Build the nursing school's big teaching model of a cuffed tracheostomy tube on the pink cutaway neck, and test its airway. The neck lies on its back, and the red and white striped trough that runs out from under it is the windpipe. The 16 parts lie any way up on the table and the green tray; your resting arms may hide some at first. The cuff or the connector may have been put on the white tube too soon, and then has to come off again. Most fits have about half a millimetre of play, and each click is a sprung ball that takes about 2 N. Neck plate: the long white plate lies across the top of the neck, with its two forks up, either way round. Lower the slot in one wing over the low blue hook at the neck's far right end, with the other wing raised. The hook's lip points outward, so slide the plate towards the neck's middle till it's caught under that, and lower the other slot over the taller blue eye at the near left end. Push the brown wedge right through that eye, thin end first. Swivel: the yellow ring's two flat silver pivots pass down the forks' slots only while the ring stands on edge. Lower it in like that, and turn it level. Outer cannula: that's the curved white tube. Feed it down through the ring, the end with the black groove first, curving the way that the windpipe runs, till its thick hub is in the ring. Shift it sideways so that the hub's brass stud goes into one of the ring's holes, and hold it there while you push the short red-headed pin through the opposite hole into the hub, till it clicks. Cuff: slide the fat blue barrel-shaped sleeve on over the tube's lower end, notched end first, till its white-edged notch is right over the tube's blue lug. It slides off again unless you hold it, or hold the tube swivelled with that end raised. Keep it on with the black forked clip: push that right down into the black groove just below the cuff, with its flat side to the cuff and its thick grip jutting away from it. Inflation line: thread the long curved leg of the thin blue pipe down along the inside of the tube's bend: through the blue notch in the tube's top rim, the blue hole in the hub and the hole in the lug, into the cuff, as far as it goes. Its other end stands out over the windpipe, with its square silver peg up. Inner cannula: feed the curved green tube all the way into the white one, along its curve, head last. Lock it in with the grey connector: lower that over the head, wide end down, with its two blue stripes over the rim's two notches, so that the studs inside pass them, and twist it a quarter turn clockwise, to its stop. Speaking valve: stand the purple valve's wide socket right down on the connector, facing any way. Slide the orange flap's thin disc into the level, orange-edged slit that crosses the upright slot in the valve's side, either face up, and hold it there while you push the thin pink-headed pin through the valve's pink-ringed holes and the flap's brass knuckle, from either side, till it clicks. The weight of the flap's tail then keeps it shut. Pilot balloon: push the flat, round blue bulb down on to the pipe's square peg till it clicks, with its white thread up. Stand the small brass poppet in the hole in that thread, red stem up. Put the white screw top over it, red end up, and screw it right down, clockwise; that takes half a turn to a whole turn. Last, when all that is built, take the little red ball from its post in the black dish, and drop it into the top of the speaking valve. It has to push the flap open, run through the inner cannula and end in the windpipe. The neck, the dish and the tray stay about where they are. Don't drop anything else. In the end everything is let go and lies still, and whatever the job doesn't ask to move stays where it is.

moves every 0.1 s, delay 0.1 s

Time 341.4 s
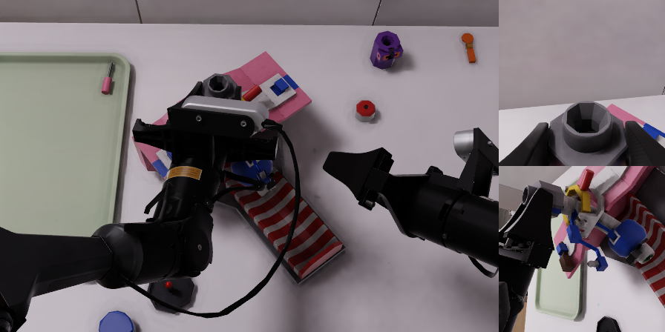C565 R524664320433549556560580502098 L486670353515518597599495485042

L500494500
L500494500
L499494500
L499494501
L500495501
L500496501
L500497501
